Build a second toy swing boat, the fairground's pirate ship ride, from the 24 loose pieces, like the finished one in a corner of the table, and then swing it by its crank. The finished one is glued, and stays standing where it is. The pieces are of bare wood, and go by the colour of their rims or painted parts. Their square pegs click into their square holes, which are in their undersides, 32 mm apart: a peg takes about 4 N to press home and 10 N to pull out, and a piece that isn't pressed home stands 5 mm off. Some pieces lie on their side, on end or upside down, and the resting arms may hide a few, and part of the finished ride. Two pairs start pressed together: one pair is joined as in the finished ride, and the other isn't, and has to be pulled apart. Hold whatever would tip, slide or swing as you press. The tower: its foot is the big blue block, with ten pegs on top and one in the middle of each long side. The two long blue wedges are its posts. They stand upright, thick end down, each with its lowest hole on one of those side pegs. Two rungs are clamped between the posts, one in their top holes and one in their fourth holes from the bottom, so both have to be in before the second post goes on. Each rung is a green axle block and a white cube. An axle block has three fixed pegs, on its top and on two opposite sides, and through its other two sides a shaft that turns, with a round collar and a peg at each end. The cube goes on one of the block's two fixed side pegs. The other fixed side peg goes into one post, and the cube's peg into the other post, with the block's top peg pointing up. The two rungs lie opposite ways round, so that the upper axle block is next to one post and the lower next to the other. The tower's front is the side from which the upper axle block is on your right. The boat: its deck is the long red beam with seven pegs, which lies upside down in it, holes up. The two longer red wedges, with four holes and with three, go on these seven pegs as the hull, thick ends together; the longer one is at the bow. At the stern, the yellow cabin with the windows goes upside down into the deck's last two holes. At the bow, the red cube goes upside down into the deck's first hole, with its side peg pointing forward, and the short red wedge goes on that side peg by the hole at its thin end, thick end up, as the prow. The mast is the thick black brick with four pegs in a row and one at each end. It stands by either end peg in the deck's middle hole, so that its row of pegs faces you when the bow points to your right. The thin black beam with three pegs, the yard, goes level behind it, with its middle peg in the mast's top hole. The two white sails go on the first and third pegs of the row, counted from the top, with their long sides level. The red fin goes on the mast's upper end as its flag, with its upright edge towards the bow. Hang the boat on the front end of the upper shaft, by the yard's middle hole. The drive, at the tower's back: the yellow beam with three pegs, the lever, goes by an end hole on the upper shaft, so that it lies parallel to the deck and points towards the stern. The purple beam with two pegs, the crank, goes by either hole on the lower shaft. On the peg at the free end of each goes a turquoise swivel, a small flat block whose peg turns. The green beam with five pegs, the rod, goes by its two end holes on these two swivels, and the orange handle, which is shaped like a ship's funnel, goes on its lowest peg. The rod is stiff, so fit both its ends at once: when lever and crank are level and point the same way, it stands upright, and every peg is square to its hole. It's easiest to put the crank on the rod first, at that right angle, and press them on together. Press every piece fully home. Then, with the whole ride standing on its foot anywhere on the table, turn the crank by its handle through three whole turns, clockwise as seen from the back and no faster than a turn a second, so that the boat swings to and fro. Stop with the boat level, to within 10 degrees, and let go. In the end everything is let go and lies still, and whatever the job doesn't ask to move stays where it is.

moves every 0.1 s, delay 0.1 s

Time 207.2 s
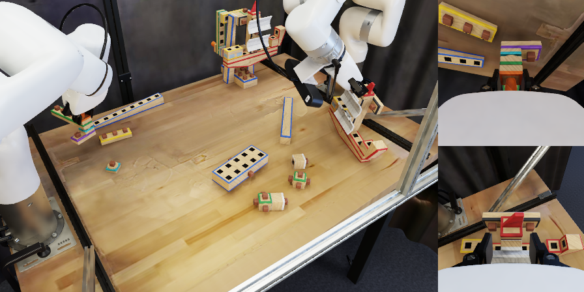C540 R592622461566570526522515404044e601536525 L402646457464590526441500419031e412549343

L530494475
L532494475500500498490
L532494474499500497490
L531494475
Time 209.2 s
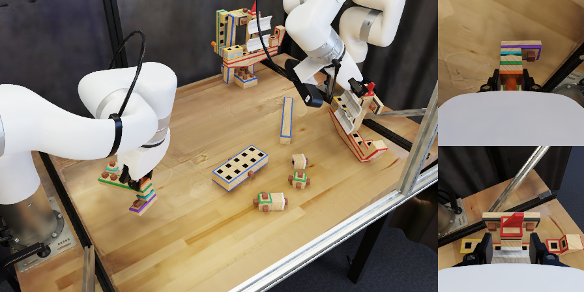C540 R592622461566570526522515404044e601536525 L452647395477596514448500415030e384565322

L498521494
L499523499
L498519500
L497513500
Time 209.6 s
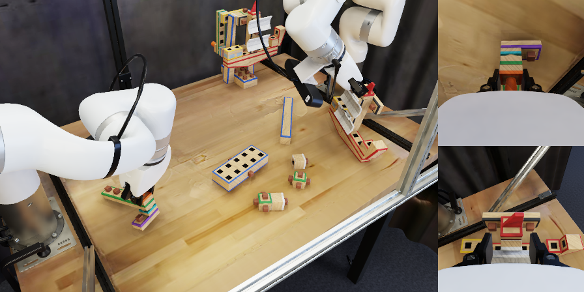C540 R592622461566570526522515404044e601536525 L452656392478596514447500415030e383565321

L499506500
L499502500
L500500499500500500515
L500500499500500500515
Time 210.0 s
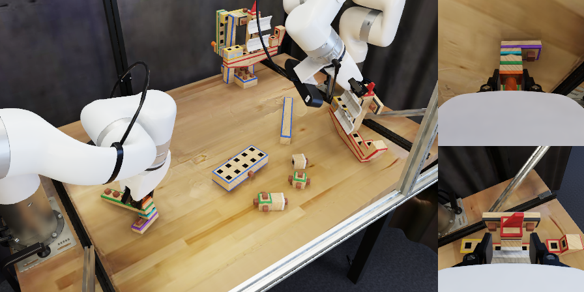C540 R592622461566570526522515404044e601536525 L452658392477596514447500415031e384565321

L500500500500500500513
hold
hold
hold
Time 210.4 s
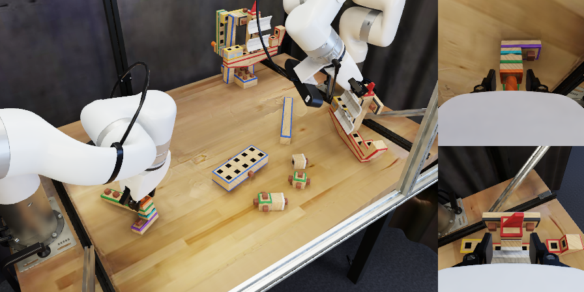C540 R592622461566570526522515404044e601536525 L452658392477596514447500415044e384565321

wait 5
L502491498
L505481497
L507471499499502499500
L505467502499503499500
L492469520496512498513
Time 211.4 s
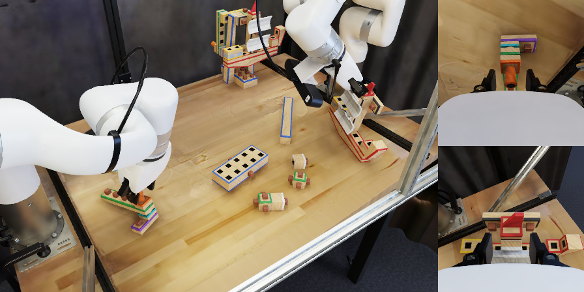C540 R592622461566570526522515404044e601536525 L452650392476596514446499416044e383565322

L479473536493521497513
L469485543489527496509
L468493545488534496500
L466506543488536496500
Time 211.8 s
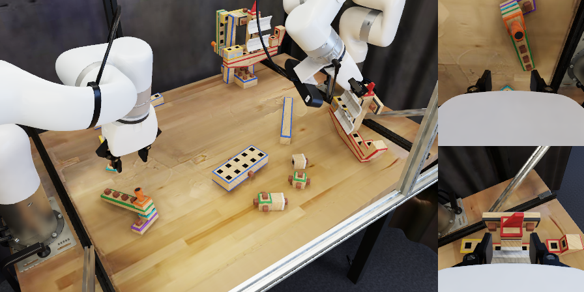C540 R592622461566570526522515404044e601536525 L444640407484598511417493444056e379561326

L468516541489536494500
L466529540490533494500
L466536539491531494500
L470539531493522496500
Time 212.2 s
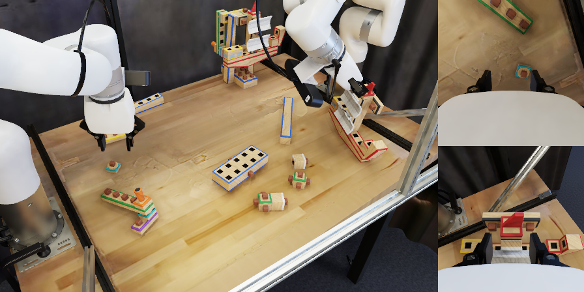C540 R592622461566570526522515404044e601536525 L431647426496600505400496500056e380550336

L476537524495514497500
L487533511497507499500
L495530500
L498517497
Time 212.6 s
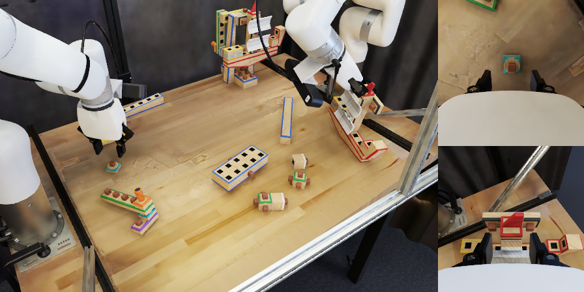C540 R592622461566570526522515404044e601536525 L424661435500600501402500519056e387540352

L498506496
hold
hold
L500507500
L500515500
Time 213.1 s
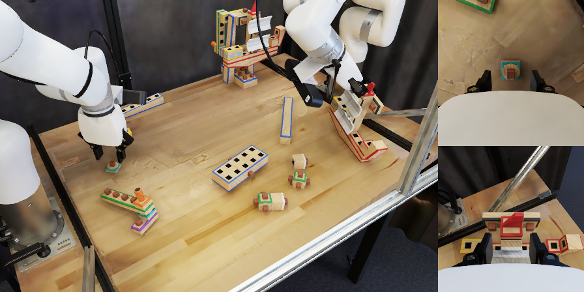C540 R592622461566570526522515404044e601536525 L423664435500600500402500519056e388538356

L499518497
L499517497
L499512498
L499509498
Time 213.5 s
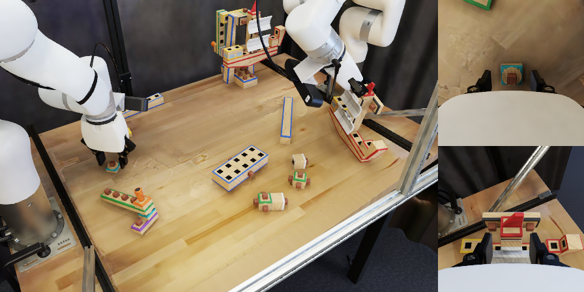C540 R592622461566570526522515404044e601536525 L424670435500600500402500519056e391536363

L500504499500500500460
L499502499500500500460
L500501500500500500460
L500500500500500500470
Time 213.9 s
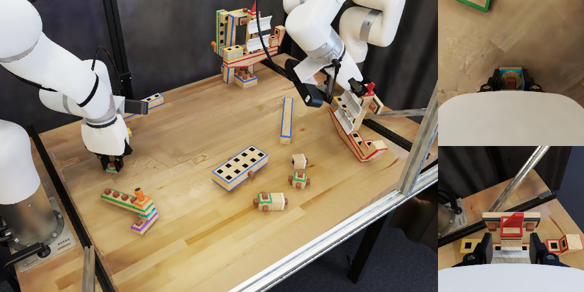C540 R592622461566570526522515404044e601536525 L423672435500600500402500519030e392535366

L500500499500500500470
L500500499500500500470
hold
hold
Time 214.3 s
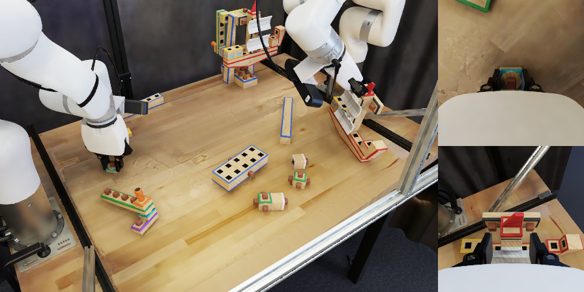C540 R592622461566570526522515404044e601536525 L423672434500600500402500519030e391535365

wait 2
L500489500
L500479500
L500475509501493499490
L497477513501487500490
L494484520501474500490
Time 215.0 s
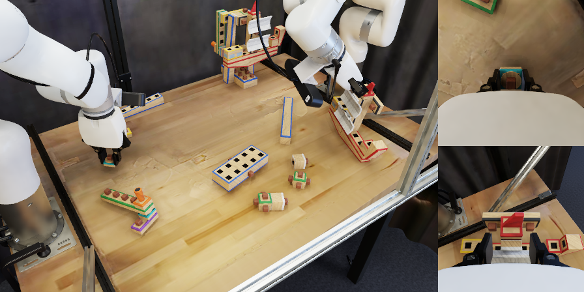C540 R592622461566570526522515404044e601536525 L423665435500600499401500512030e390537357

L492490525501464500490
L491495523500459500490
L492495522500457500490
L492496520500457500490
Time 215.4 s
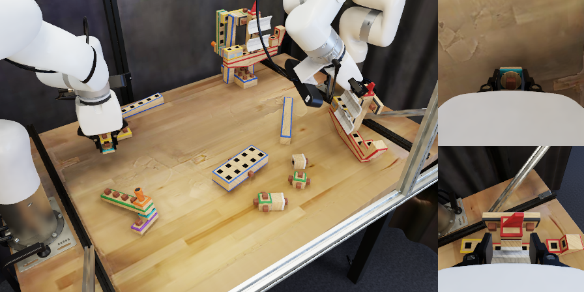C540 R592622461566570526522515404044e601536525 L420661443500600500406500465030e395537358

L493496520500457500490
L493496519500457500490
L493496519500457500490
L493496520500458501490
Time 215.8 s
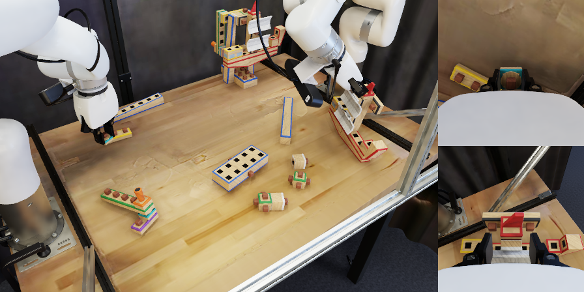C540 R592622461566570526522515404044e601536525 L416659451500600499449500414030e401536363

L492496520500458501490
L492496522500458500490
L491496523500459500490
L493499521500469500490
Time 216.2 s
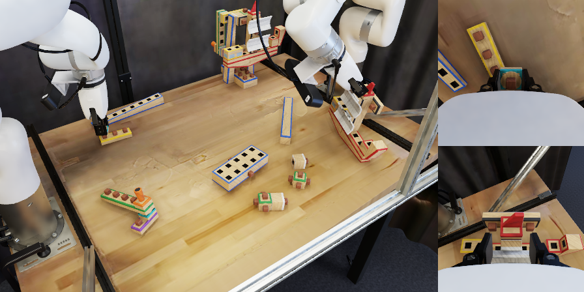C540 R592622461566570526522515404044e601536525 L412658460500600499521499402030e404535371

L494503518500478500490
L497513510500489500490
L500522503
L501516497
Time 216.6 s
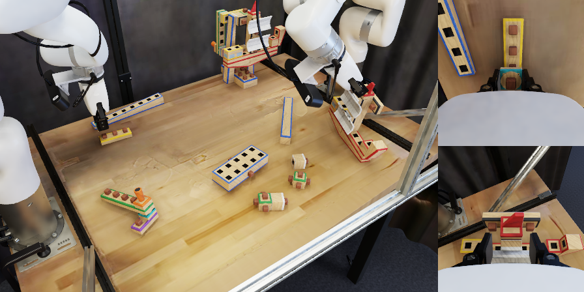C540 R592622461566570526522515404044e601536525 L410659466499600500547500412030e404534379

L500506497
hold
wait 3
L500502500
L501503501
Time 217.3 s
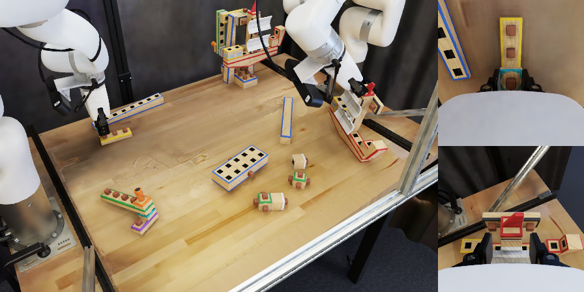C540 R592622461566570526522515404044e601536525 L410664466500600499547500412030e402534383

L501504500
L500504500
L500503499
L500503499
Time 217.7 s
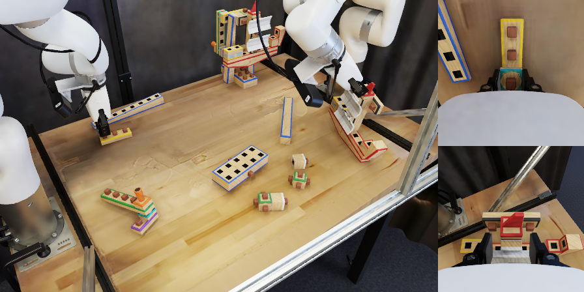C540 R592622461566570526522515404044e601536525 L410665466500600500547500412030e401534385

L500502499
L500502499
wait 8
L499499499
L499498499
